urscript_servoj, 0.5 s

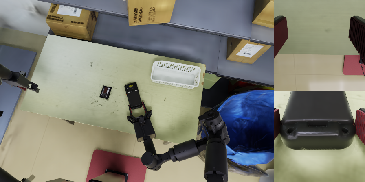R joints -37 74 -8 -107 -25 85 110, 442 -73 17, 82 42 -39, 46 -89 -1, 72. L joints 54 61 -90 -114 -58 132 -56, 380 471 142, 3 1 -100, 1 -100 -1, 62. Camera 149 -137 1238, 29 6 -95, 21 -98 0
servoj([-0.6419, 1.2888, -0.1406, -1.8696, -0.4353, 1.4887, 1.9209]) # right
rq_move(41) # right
servoj([0.9379, 1.0581, -1.5646, -1.9892, -1.0186, 2.3053, -0.9768]) # left
rq_move(70) # left

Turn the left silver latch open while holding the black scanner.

servoj([-0.6701, 1.3889, -0.0940, -1.8206, -0.4174, 1.5925, 1.8905]) # right
rq_move(72) # right
servoj([0.9389, 1.0553, -1.5626, -1.9892, -1.0215, 2.3019, -0.9784]) # left
rq_move(69) # left
